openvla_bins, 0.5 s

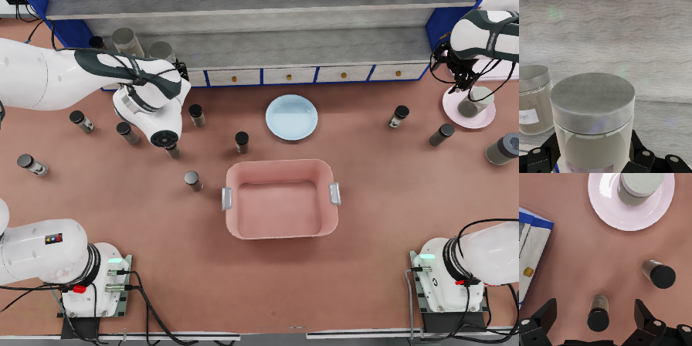R 560 -281 1001, 1 35 94, 44 84 -31, 86. L -301 -350 1046, -17 -76 62, 98 -15 8, 70. Camera 1045, -1 -35 -94

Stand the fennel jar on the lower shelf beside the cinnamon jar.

172 126 137 127 118 102 247 120 100 141 127 128 128 87
